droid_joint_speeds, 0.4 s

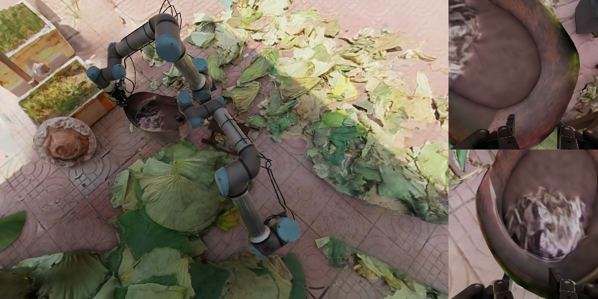R joints 70 -74 104 -107 -86 -5, 512 -579 294, -19 15 -97, 28 96 9, 48. L joints 5 -36 47 -107 -87 -172, 213 -291 293, 6 -10 -99, -100 5 -6, 47. Camera 295 418 1712, -14 -29 -95, -90 44 0

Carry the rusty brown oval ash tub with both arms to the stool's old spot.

[0.00, 0.00, 0.00, 0.00, 0.00, 0.00, 0.91, 0.00, 0.00, 0.00, 0.01, 0.00, 0.00, 0.92]
